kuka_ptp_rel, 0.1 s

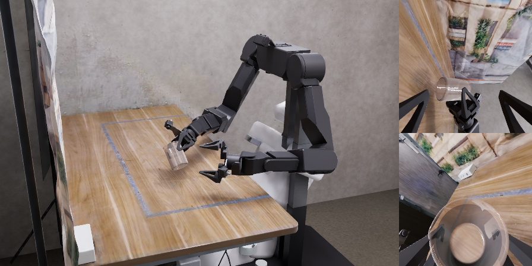R joints -31 -1 46 -78 -63 -17 16, 532 135 124, 70 68 -22, 39 -63 -67, 68. L joints 2 -25 8 95 115 9 -36, 472 289 147, 85 -53 2, -2 0 100, 99. Camera 1004 1677 791, -33 -88 -34, -94 35 0

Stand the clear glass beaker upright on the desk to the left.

R: PTP_REL {A1 -2.09, A2 -0.03, A3 3.29, A4 1.32, A5 2.85, A6 -0.46, A7 1.74}
R: GRIP(27.1)
L: PTP_REL {A1 0.08, A2 0.15, A3 0.27, A4 -0.24, A5 -0.04, A6 -0.06, A7 -0.20}
L: GRIP(100.0)
